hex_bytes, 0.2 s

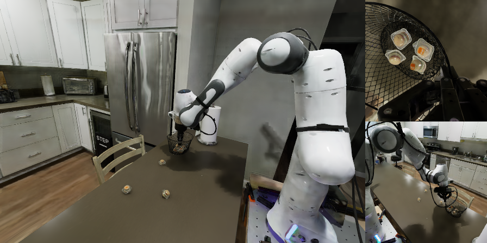R 16 439 824, 1 97 23, -2 23 -97, 4. Camera 575, 3 34 94, 100 -8 0

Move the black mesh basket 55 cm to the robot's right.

7F87FA80C7FD8007F6FFE
